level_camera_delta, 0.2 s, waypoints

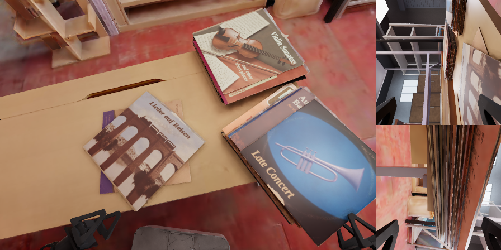R 367 696 -14, -37 16 92, -6 -99 15, 90. L -277 606 1, 78 1 63, -1 100 0, 89. Camera 725, -10 92 39, 99 10 0

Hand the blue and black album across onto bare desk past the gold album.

R495478508513500506500 L502499500500500500499
